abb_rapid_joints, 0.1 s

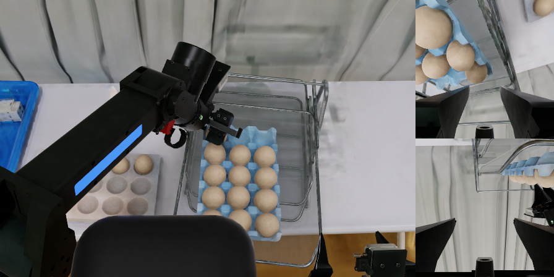R joints 2 4 1 0 1 2, 250 -247 243, 99 2 -12, -2 100 1, 86. L joints -30 127 118 -43 -1 2, 500 -33 218, 47 -29 -83, 52 86 -1, 47. Camera -7 -5 856, 59 -4 -80, -3 -100 3
T_ROB_R: MoveAbsJ [2.5,3.8,0.7,0.0,1.0,1.9], vmax, fine, tool0;
T_ROB_R: g_MoveTo 85.6;
T_ROB_L: MoveAbsJ [-30.3,127.5,118.2,-43.0,-1.0,2.1], vmax, fine, tool0;
T_ROB_L: g_MoveTo 46.6;

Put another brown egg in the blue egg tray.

T_ROB_L: MoveAbsJ [-21.6,120.1,102.3,-34.0,6.3,12.2], vmax, fine, tool0;
T_ROB_L: g_MoveTo 45.6;
